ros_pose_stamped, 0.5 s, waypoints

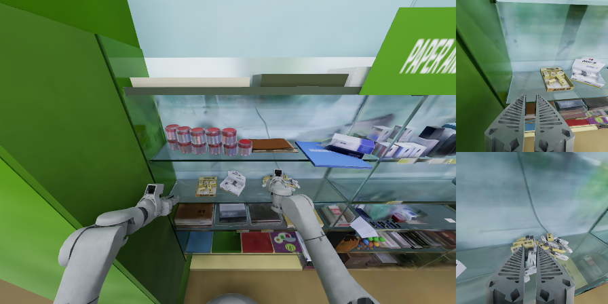R 658 -268 83, 82 -28 -50, -27 -96 10, 29. L 521 302 98, 81 -8 -59, -10 -99 0, 25. Base. Camera 58 25 638, 87 0 -50, -1 -100 0
right_pose: {position: {x: 0.6578, y: -0.2683, z: 0.0826}, orientation: {x: 0.861, y: -0.092, z: 0.489, w: 0.111}}
right_gripper: {position: 0.0291}
left_pose: {position: {x: 0.5213, y: 0.3020, z: 0.0978}, orientation: {x: 0.890, y: -0.046, z: 0.454, w: 0.023}}
left_gripper: {position: 0.0247}
base: {forward: 0.0000, left: 0.0000, turn_left: 0.000}

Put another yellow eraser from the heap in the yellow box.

right_pose: {position: {x: 0.7101, y: -0.3661, z: 0.0665}, orientation: {x: 0.868, y: -0.112, z: 0.466, w: 0.132}}
right_gripper: {position: 0.0293}
left_pose: {position: {x: 0.5211, y: 0.3022, z: 0.0977}, orientation: {x: 0.890, y: -0.046, z: 0.453, w: 0.022}}
left_gripper: {position: 0.0250}
base: {forward: 0.0000, left: 0.0000, turn_left: -0.001}
